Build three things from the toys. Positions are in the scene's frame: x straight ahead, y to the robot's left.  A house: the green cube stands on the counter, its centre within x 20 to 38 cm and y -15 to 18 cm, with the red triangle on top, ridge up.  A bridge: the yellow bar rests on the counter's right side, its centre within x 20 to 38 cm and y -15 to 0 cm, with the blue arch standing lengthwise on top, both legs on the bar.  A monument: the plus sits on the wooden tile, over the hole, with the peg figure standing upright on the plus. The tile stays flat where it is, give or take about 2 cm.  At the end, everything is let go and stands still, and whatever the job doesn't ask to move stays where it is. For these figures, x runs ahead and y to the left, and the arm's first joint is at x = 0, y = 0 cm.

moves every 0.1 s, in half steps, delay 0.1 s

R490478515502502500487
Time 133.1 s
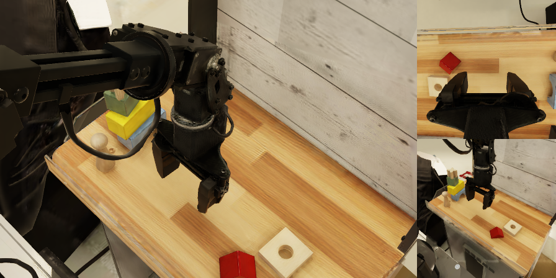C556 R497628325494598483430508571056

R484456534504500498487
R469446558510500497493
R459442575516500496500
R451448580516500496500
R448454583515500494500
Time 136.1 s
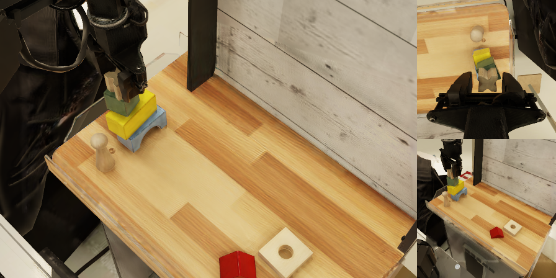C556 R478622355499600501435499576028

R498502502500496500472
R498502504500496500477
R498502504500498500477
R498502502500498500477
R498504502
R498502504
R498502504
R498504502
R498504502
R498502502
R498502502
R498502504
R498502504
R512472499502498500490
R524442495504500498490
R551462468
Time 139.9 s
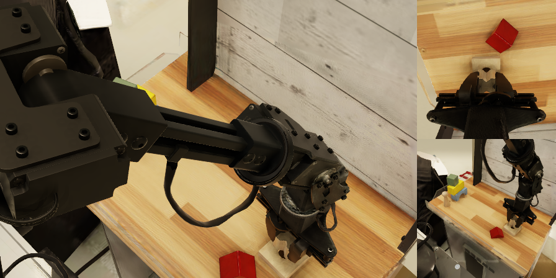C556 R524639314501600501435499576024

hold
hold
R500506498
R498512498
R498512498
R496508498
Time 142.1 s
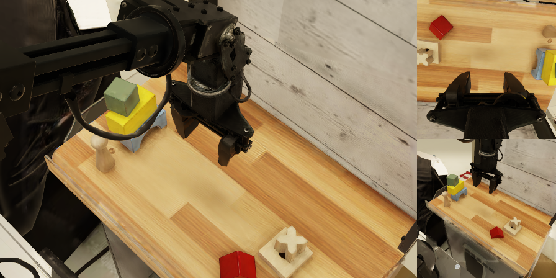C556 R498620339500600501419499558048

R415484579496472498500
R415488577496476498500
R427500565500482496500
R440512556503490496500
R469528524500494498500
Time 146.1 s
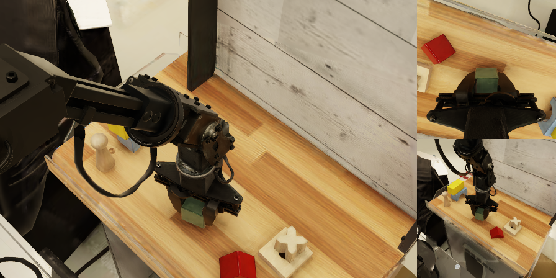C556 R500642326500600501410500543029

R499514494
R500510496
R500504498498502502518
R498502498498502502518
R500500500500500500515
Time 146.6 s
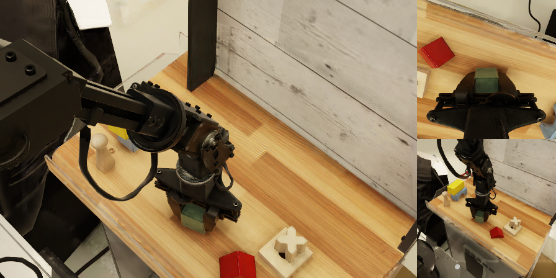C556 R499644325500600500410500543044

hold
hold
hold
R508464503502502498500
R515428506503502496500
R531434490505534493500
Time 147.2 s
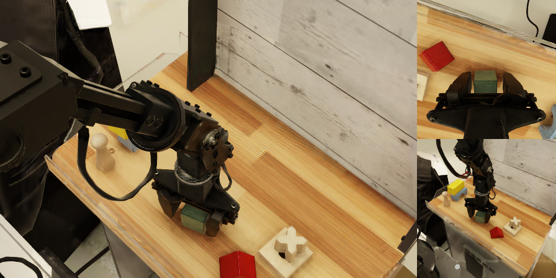C556 R499640324498600498410499544046

R544452477505566493500
R540472465502576498500
R535480472502576496500
R531486472502574496500
R533488472502572496500
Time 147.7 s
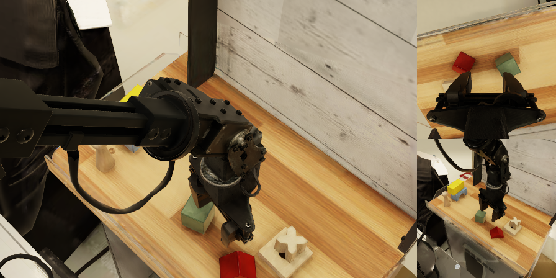C556 R507634318500600501455499589046

R528512462498570500500
R521536455496564502500
R511542471498536500500
R496542486498508502500
R496522497
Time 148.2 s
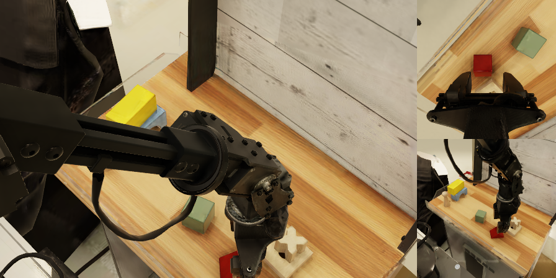C556 R511639312501600501496499600046

R498508496
hold
hold
R499512494500496500500
R499526490
R497528490498498502500
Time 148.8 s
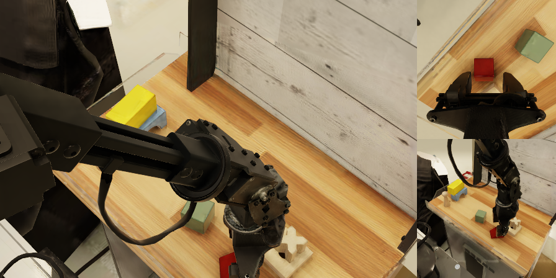C556 R511642311501600501495499600046

R495526491
R498514496500500500460
R498504498500500500460
R500498502500500500469
R500498502500500500473
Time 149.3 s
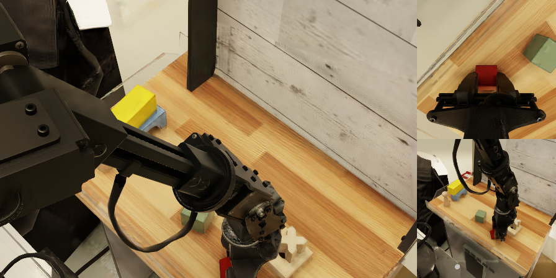C556 R511646310500600500495500600028

R500500500500500500473
R500500500500500500473
R501466512500490498490
R505434524501482494490
R498434534503454494490
R493446543503428494490
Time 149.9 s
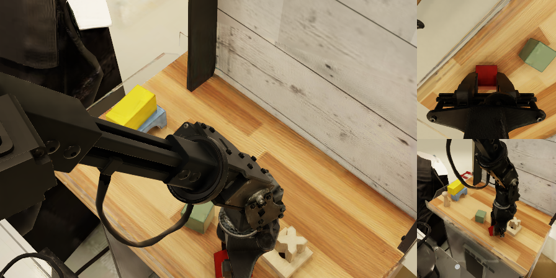C556 R509638312499600500481500598028

R486460538500424496490
R486464538500424496490
R484468538502424496490
R482470538502424496490
R479490543500432496490
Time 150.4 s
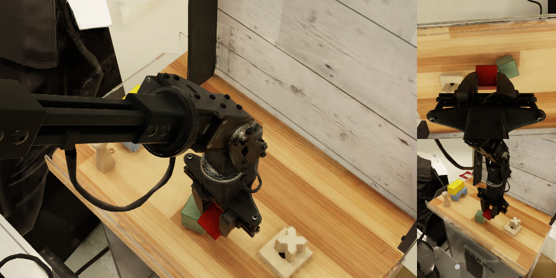C556 R505632320499600500427500569028

R476508549500440496490
R479526523498466500490
R483538496496490502490
R493524491
R495510495
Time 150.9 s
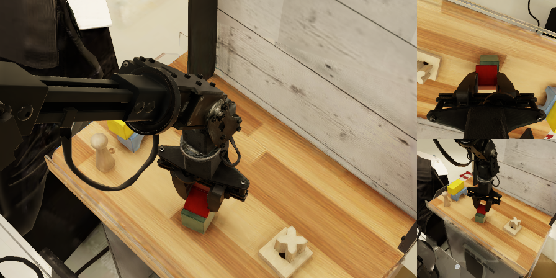C556 R500636325500600499410500543028

hold
hold
R496506502500502498490
R494512503502504498490
R494512501
R496510498
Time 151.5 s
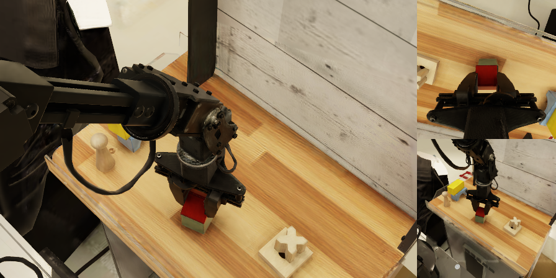C556 R500637325501600501410500543028

R498506498498500500518
R498502498498502500518
R498502500500502500515
hold
hold
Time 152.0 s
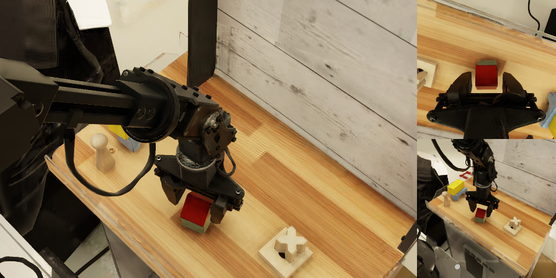C556 R500638325501600500410500544045

hold
R505464505502500498500
R509430509503500496500
R489428542503502496500
R467438576505504493500
R447462593502504496500
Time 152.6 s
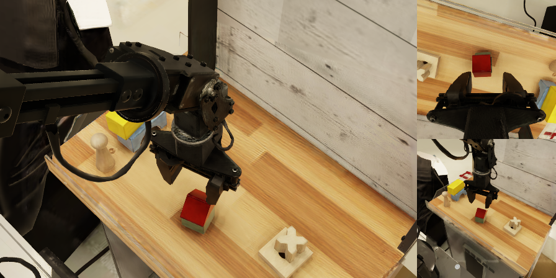C556 R498629329500600500412500548045

R443478595498510500500
R441488594498510500500
R441494592498510498500
R453508578502504498500
R463522565504498498500
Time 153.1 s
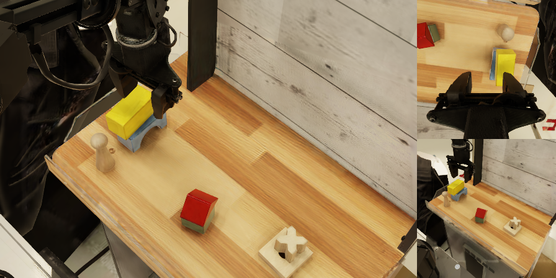C556 R483624354500600500418500557045

R481534524500500500500
R493540495498498500500
R501522492
R501510494
hold
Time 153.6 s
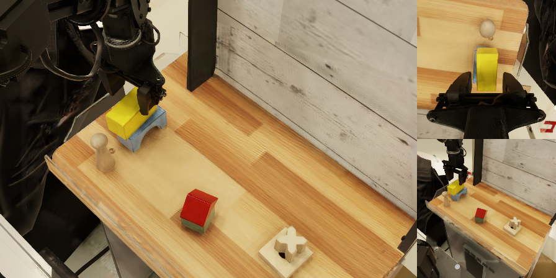C556 R480631357500600500418500557045

hold
R498514498500504498500
R492530497
R493536491496502500500
R495532491
R500516496498500500460
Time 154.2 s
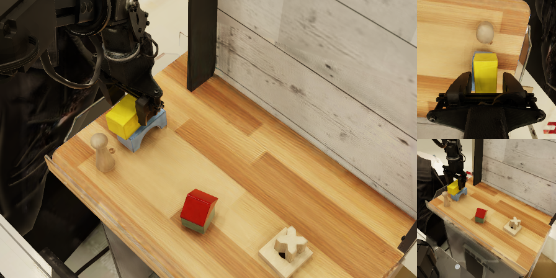C556 R479636356500600500419500559045

R502504498500500500460
R502500500500500500469
R502500500500500500472
R500500500500500500472
R500500498500500500472
R514468500504498498490
R529438505506496497490
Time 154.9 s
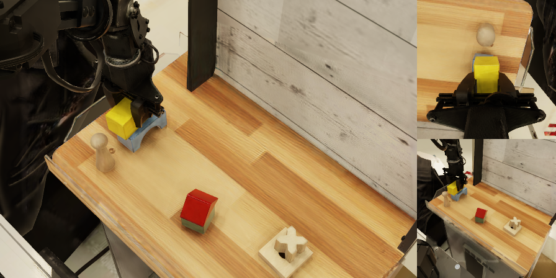C556 R479637356500600499419501559029

R559448487
R593466473504502500490
R608490463500506502490
R608504461498508502490
R608508463500506502490
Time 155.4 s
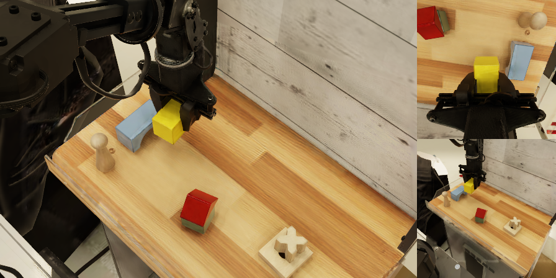C556 R496631350500600500418501557029

R608508463
R604514461500506502490
R602516464502506502490
R583526470502506502490
R566534476504506500490
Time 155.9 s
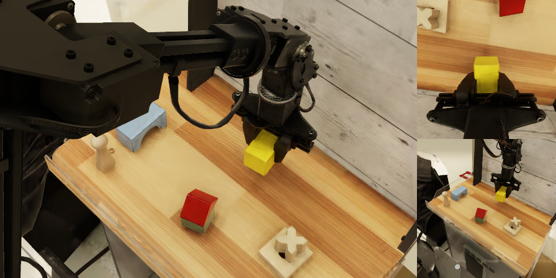C556 R524635340500600500418500558029

R526538481502502500490
R498538484498502502490
R491520493
R493508495
hold
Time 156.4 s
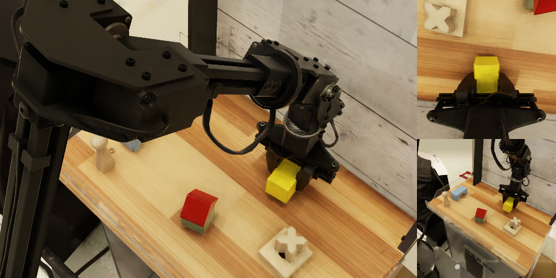C556 R526642337500600500419500559029

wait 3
R502504500502502502490
R502512498
R500512496
R499512494
R500506498500502500518
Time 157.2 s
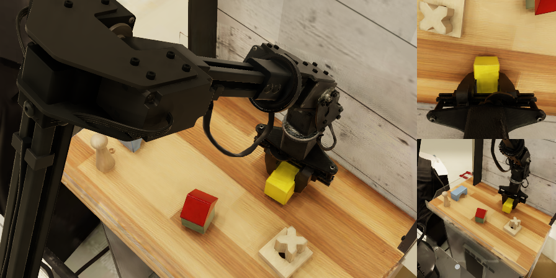C556 R526644337499600501419499559029

R500502500502502500518
R500502498500502500515
hold
hold
hold
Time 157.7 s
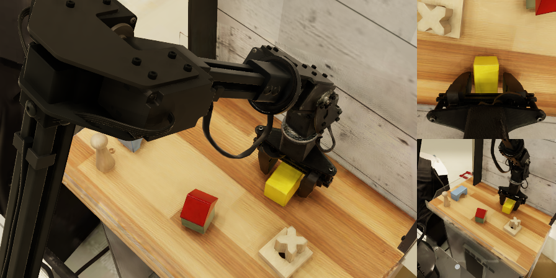C556 R526644338500600501419499559046

R506464501502500498500
R513426507503500496500
R470428522502502498500
R427444533500504498500
R403464544498502498500
R393474549498498498500
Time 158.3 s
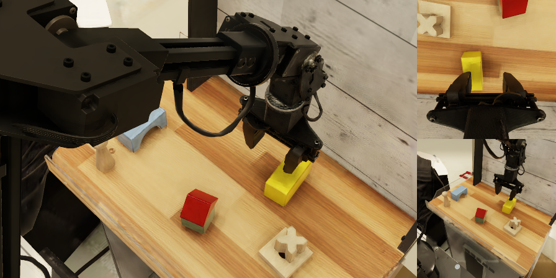C556 R518633341499600502422498563046

R397480547498500496500
R399484546498502496500
R401496548
R403506550498498498500
R420520538
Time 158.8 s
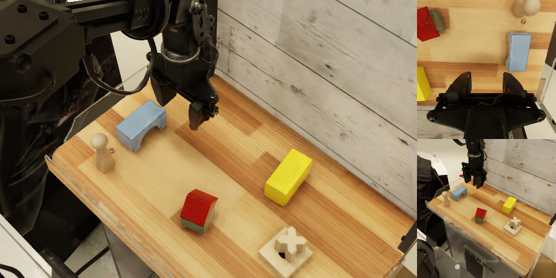C556 R493631353500600501425499567046

R437532526
R469538510
R489536495
R499520494
R500510496
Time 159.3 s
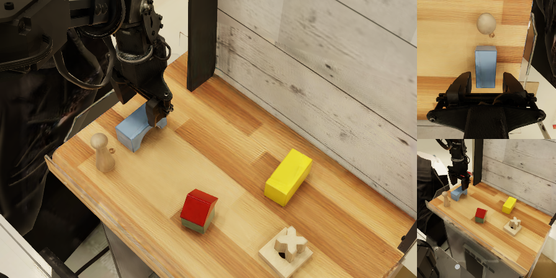C556 R482637357500600501425499566046

hold
hold
hold
hold
hold
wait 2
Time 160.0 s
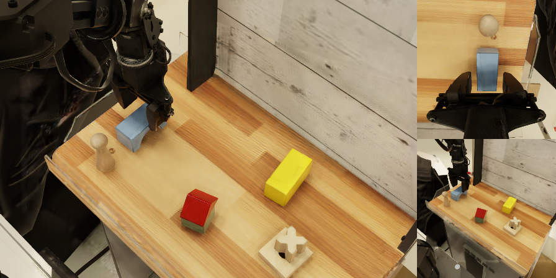C556 R483638357500600500424500565046

hold
R496514498500502500500
R491530495
R491534491
R495530491
R499516494498502500460
R502504496498502500460
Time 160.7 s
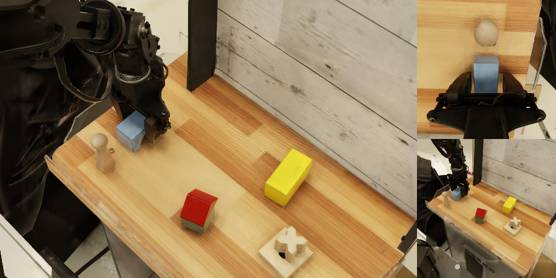C556 R481644356501600501425500566038

R502498500500502500469
R502498500500500500471
R502498498500500500471
R502498498500500500471
R514468502502498500490
R525436505504496500490
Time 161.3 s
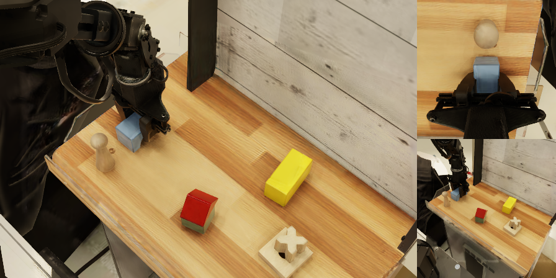C556 R481644356500600499426501567029

R553432492
R586438482508498497490
R605450469506500497490
R607456465504500500490
R604470461500498502490
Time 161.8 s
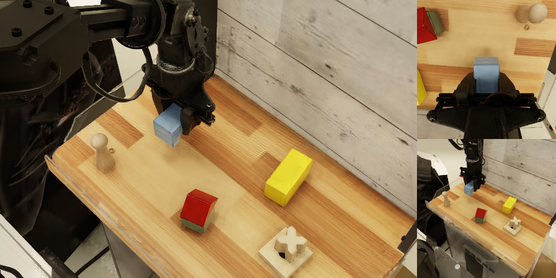C556 R499633350500600500421500562029

R604482459498498502490
R602488462500500502490
R600488462502500502490
R583502466504502502490
R567514474506504497490
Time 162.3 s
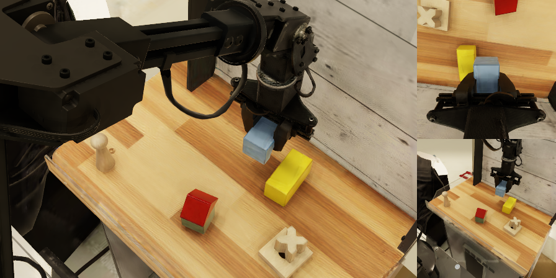C556 R523629341501600501418501558029

R528528481502504502490
R500536486498502504490
R493522493
R495508495
hold
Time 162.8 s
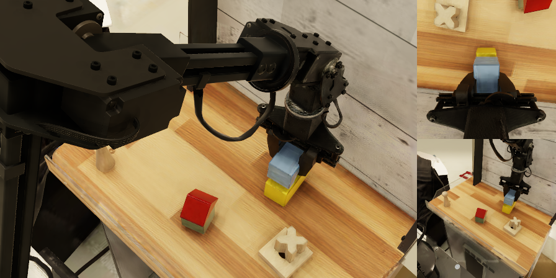C556 R526635338501600500419501559029

hold
R500504498502502502490
R500508496504502503490
R500508496
R500508496
R500504498500502502518
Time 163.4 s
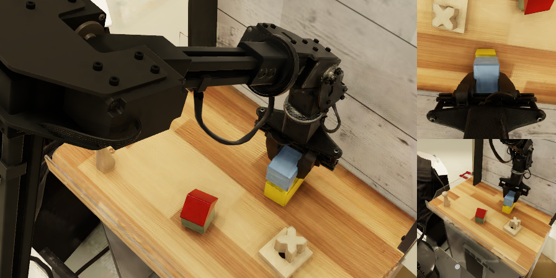C556 R526636338500600501419500558029

R500502500500502502518
R498502500500502502515
hold
hold
hold
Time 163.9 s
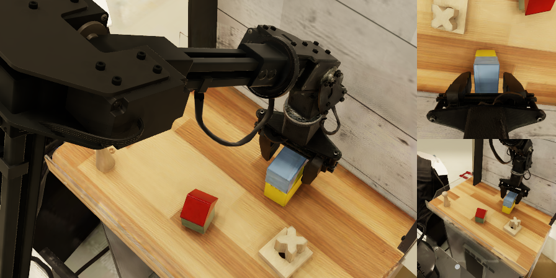C556 R526636338500600501419499558046

R502460504502502500500
R507420507503502496500
R457426511503502496500
R405444517502500498500
R377466519498494500492
R378474523500490496492
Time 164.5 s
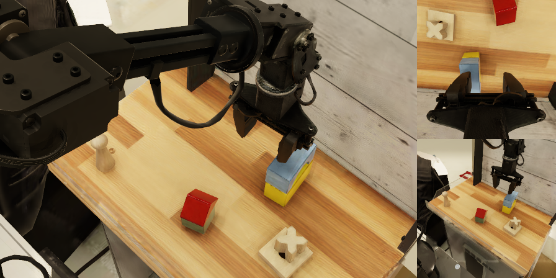C556 R512625340499600501420499560043

R384478522503490496495
R384484522503490496500
R384492520502492496500
R383496518502490496500
R401516512500490498500
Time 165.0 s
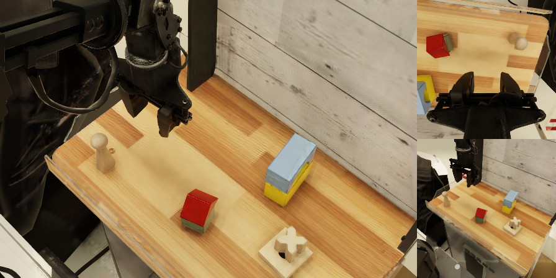C556 R485623344499600501419499559038

R418534506496492498500
R457538497
R487538493498496498500
R501522494
R502506496
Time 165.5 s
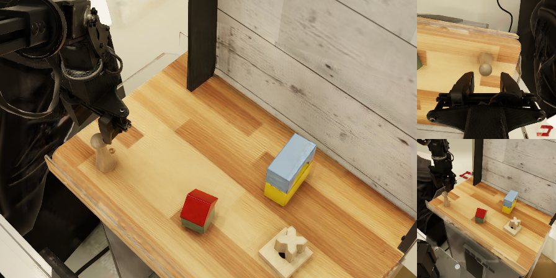C556 R471630345500600500417499556038

hold
hold
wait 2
R498516498
R493532495500496500500
R493536493
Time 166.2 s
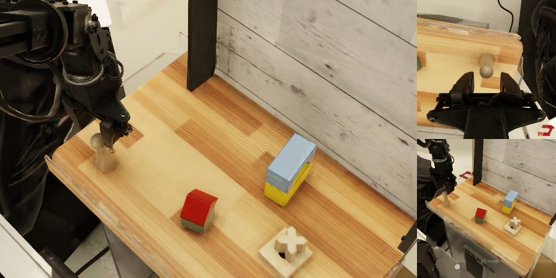C556 R471633345500600501418500557038

R495534493
R500518496498498500461
R500504498498500500461
R500498500500500500477
R500500500500498500481
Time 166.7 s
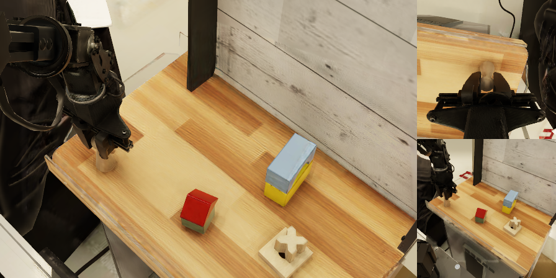C556 R471637344500600500417500556019

R500500500500498500481
R500500500500500500481
R506466503502498500490
R515432508506496499490
R545424491506498497490
R575428471
R596444458
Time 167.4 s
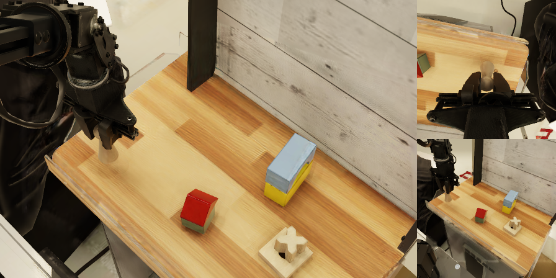C556 R475628341500600500416500554019

R601454456504504498490
R605464451502506498490
R607470449502506498490
R607482449500506500490
R604492445498506502490
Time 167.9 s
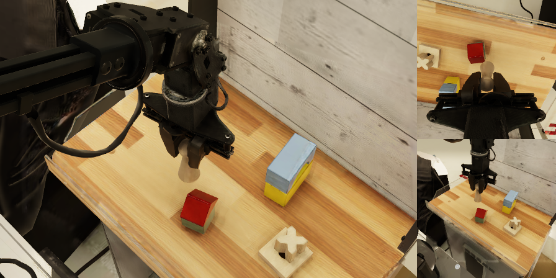C556 R500620330501600500415501553019

R602498445
R598502448
R583512456502506500490
R570522465504506498490
R530534478502502500490
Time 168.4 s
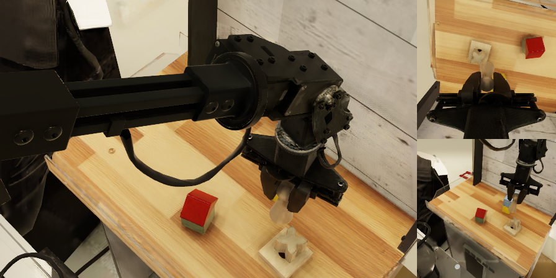C556 R523620317502600500416501555019

R498538486500502504490
R491524495
R496510497
hold
hold
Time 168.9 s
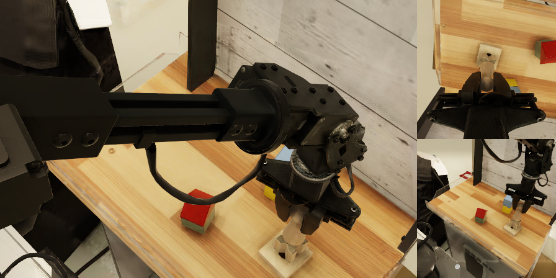C556 R525626315502600500417502555019

hold
hold
R500506500
R498512500
R498512500
R498510498
